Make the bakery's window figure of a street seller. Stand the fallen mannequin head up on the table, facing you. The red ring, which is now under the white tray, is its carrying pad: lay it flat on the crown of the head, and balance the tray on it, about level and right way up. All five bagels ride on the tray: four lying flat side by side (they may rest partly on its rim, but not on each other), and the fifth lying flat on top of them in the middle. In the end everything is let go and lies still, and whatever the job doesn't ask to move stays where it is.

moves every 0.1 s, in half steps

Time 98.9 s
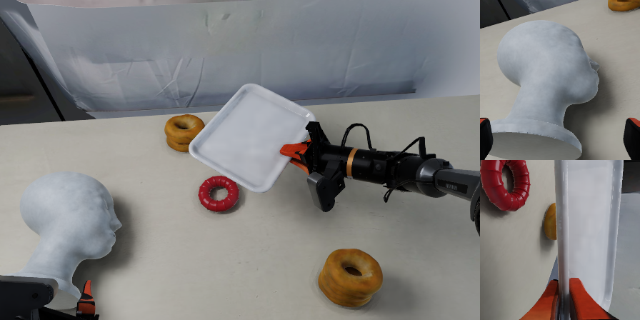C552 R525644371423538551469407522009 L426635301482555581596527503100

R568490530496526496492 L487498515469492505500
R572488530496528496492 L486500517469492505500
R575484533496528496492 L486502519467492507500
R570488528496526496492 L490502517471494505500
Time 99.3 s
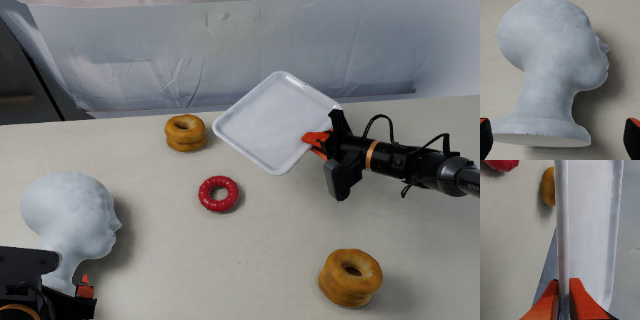C552 R537640376431539562472408527009 L424635303477568569595531502100

R572484530496528498492 L490504519469492505500
R576482531498528496492 L490504521467492505500
R568482528498526496492 L492504519469492505500
R572480530498528496492 L492506519469492507500
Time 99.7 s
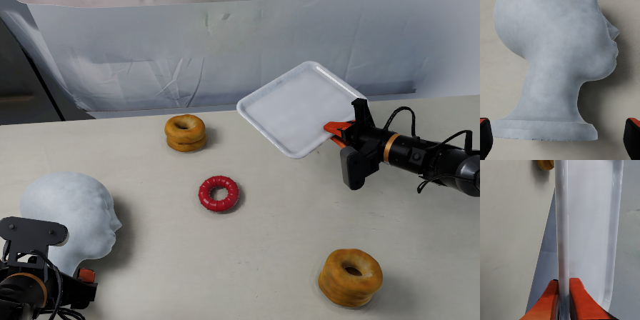C552 R548637380441539570477408532009 L422636307472579555594533500100

R577476533500528496492 L492508521467492509500
R572478530500526496492 L492508521471492507500
R576476531500528496492 L494510522471492509500
R578474531500530498492 L494512522469490509500
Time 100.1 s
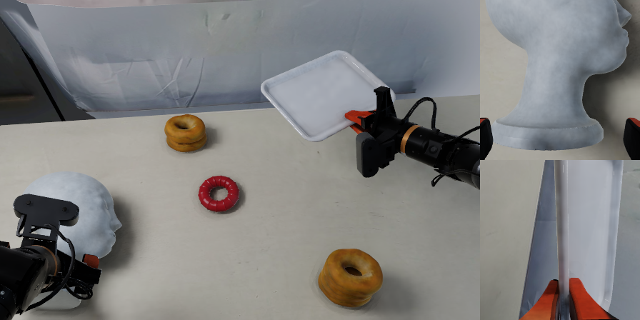C552 R559633384451539578482408535009 L421638310467586539593537498100

R572476528502526496492 L494510520471490509500
R576474529502528496492 L492512521469490509500
R582472529502530496492 L494514524469490511500
R574474527502528498492 L494514522473490512500
